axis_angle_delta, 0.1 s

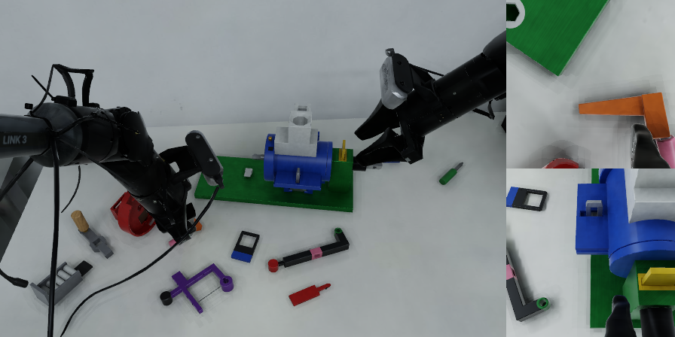R 453 -125 109, 11 71 -70, 99 -16 -1, 50. L 376 151 39, 22 -18 -96, -90 -42 -13, 25. Camera -12 20 547, 69 4 -72, 0 -100 -5

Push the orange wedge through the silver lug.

right gripper: 5.1
left position: 0.3 -0.2 -0.9; rotation: -0.27 0.53 0.80 0.7; gripper: 2.5
